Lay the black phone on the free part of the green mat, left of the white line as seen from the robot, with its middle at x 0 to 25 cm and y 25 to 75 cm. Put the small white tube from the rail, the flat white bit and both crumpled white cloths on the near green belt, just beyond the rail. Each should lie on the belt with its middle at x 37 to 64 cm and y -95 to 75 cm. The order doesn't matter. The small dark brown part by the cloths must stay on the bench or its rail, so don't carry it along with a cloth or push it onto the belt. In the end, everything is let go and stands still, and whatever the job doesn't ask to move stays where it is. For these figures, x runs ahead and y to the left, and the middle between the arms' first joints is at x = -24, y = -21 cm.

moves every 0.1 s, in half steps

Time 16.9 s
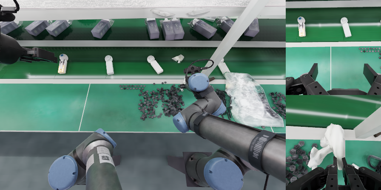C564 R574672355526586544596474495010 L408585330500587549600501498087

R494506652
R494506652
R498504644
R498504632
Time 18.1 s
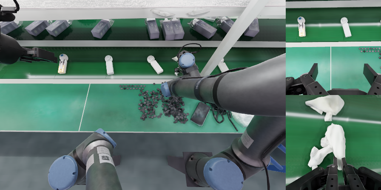C564 R573685392526586544596474495015 L408585330500587549600501498087

R501502502500500500529
R501502502500500500517
R501500502500500500505
hold
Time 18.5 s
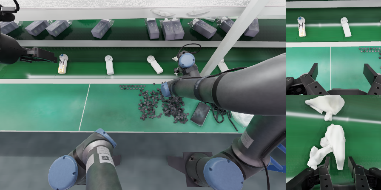C564 R573685392526586544596474495038 L408585330500587549600501498087

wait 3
R496490495498492501500
R495482491496486499500
R487462475488464496500
R485450463481450494500
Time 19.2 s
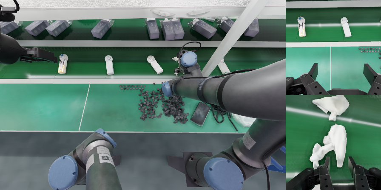C564 R572682390521588543596472509038 L408585330500587549600501498087

R484450436474430492508
R491462418472422493508
R498486399470416491507
R504498393470414491500
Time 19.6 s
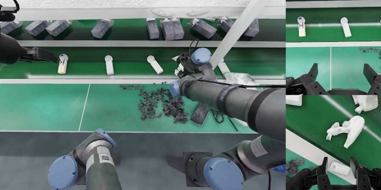C564 R570676376507594533578474557046 L408585330500587549600501498087

R510506410470416491500
R514504430470414491500
R523504473470416491500
R528502503470414491500
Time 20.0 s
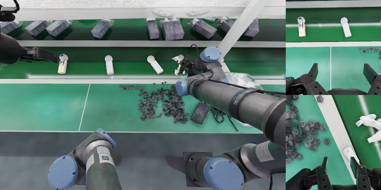C564 R573677365499599515535486593046 L408585330500587549600501498087

R532502540472424493500
R533504552475432494500
R525504549484454495500
R518502534489468498500
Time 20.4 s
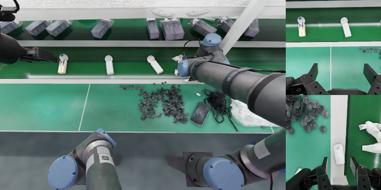C564 R578678373499600502499498600046 L408585330500587549600501498087

R507502515495488497500
R504500507
hold
hold
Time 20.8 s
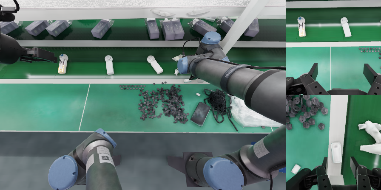C564 R579678375500600499493501600046 L408585330500587549600501498087

hold
R499508498500490500500
R501514496500482500500
R501534496500478500500
R501550496500482500500
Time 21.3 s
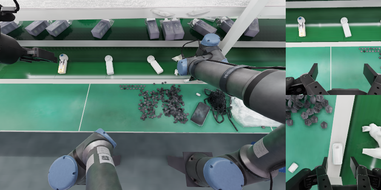C564 R579681374500600500484500599046 L408585330500587549600501498087

R499554498500490500500
R500542500
R500528500
R500522500
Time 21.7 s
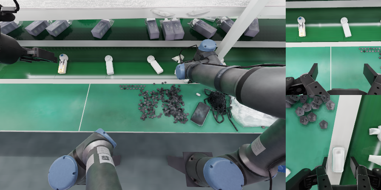C564 R579688374500600500481500598046 L408585330500587549600501498087

R499512498500500500460
R499504498500500500460
R501500497500500500460
R500498500500500500471
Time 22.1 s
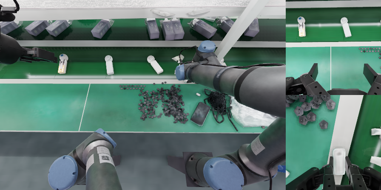C564 R579689374500600500481500598024 L408585330500587549600501498087

R500498500500500500476
R500498500500500500476
R501498502500500500477
hold
R501484502
R500470500
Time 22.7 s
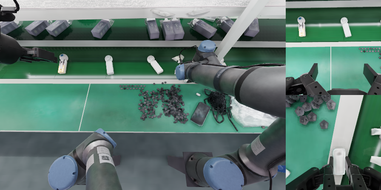C564 R579688374500600499481501598024 L408585330500587549600501498087

R494448500
R487436500
R459452510
R436474517
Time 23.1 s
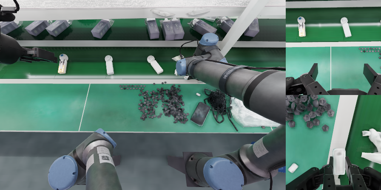C564 R575679374500600500481500598024 L408585330500587549600501498087

R421498554
R426502586
R423504621
R418504627
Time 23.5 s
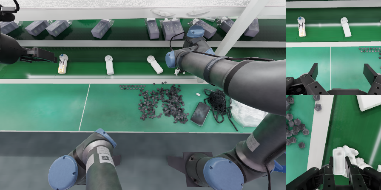C564 R561678390500600500481500598024 L408585330500587549600501498087

R418504627
R423504621
R440516592
R455528568
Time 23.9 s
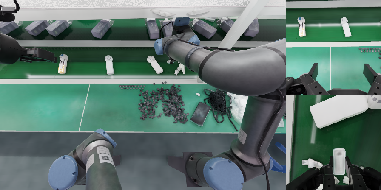C564 R549678409500600500480500598024 L408585330500587549600501498087

R478550529
R490558514
R498554501
R499540498
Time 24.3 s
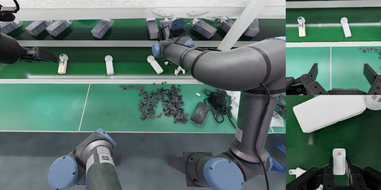C564 R547687414500600500481500598024 L408585330500587549600501498087

R501522497500500500519
R501514497500500500519
R499508498500500500518
R499506498498500501510
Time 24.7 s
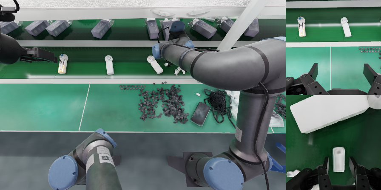C564 R547689413500600500481500598042 L408585330500587549600501498087

R499506498
R499506498
hold
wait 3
R500488500500496500500
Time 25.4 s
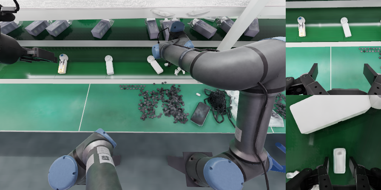C564 R546690413500600499480501598042 L408585330500587549600501498087

R500474500500494500500
R503446495500486500500
R504422492502482499500
R516428467502476499512
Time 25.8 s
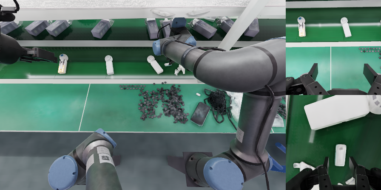C564 R547681412500600499472501596043 L408585330500587549600501498087

R524448445502476499512
R539478404500472500512
R548490387500470500500
R557498369500468500500
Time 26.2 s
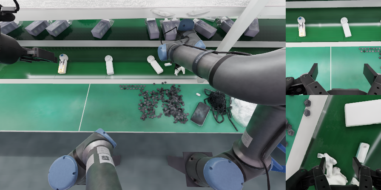C564 R553677398501600499458501591054 L408585330500587549600501498087

R557498369501468502500
R559498368501468502500
R559500368501468502500
R567500374502466499500
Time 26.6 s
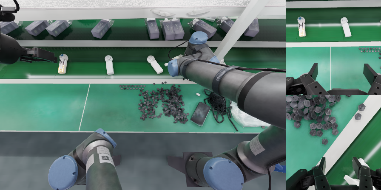C564 R563677375500600499440501580055 L408585330500587549600501498087

R575504378502466499500
R592506393500464500500
R602510402500466500500
R603510425500470500500
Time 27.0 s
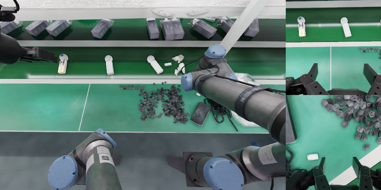C564 R581679353500600500423501564055 L408585330500587549600501498087

R594512441500474500500
R568508464500482500500
R547506476500488500500
R520500489
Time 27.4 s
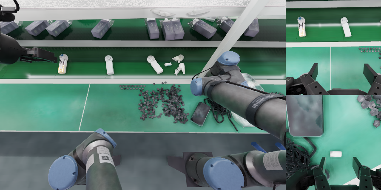C564 R593681346500600499416501555055 L408585330500587549600501498087

R509500495
hold
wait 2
R499514498
R499528498
